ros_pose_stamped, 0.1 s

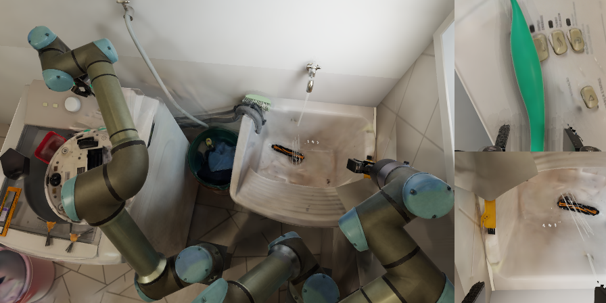R 378 -272 613, 49 1 -87, 0 100 1, 88. L 562 741 498, 5 0 -100, -91 41 -5, 46. Camera 72 6 1391, 33 16 -93, 20 -97 -10
right_pose: {position: {x: 0.3775, y: -0.2718, z: 0.6134}, orientation: {x: 0.002, y: 0.967, z: 0.003, w: 0.253}}
right_gripper: {position: 0.0876}
left_pose: {position: {x: 0.5616, y: 0.7406, z: 0.4979}, orientation: {x: -0.543, y: 0.839, z: -0.015, w: 0.019}}
left_gripper: {position: 0.0457}

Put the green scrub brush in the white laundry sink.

left_pose: {position: {x: 0.5609, y: 0.7406, z: 0.4960}, orientation: {x: -0.544, y: 0.839, z: -0.014, w: 0.020}}
left_gripper: {position: 0.0461}
